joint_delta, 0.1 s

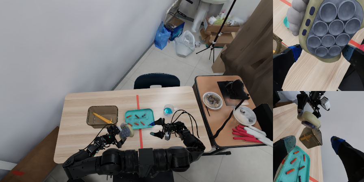R joints 23 45 -50 64 -27 -3 82, 227 -69 210, -5 100 4, 51 -1 86, 70. L joints 12 -73 30 112 -42 -16 9, 220 132 155, 43 -62 -66, -82 -57 0, 81. Camera -109 45 1244, 53 -2 -85, -4 -100 0

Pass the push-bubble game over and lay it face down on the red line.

R501501499500500500500499 L473558504461583433432459
